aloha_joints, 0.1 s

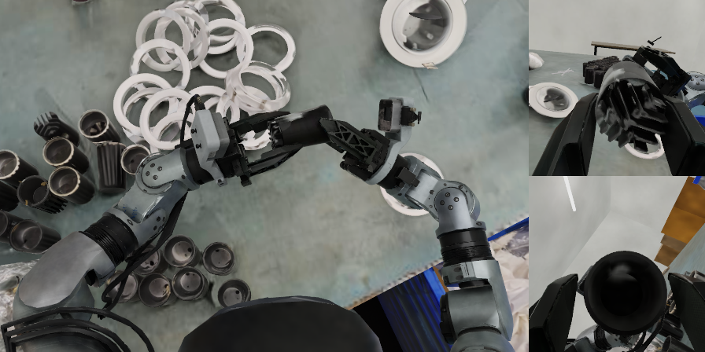R joints -35 -27 1 23 87 46 54, 329 -74 205, 49 78 38, 44 15 -88, 63. L joints -67 46 -79 18 -84 -31 -42, 319 -35 207, 20 -96 18, -98 -18 9, 40. Camera 115 16 738, 27 -3 -96, -10 -99 0
[-1.175, 0.797, -1.377, 0.320, -1.472, -0.537, -0.739, 0.49, -0.603, -0.479, 0.019, 0.404, 1.516, 0.797, 0.936, 0.77]

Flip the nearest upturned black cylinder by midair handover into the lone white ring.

[-1.175, 0.797, -1.377, 0.321, -1.472, -0.537, -0.739, 0.00, -0.618, -0.472, 0.020, 0.401, 1.522, 0.798, 0.912, 0.72]
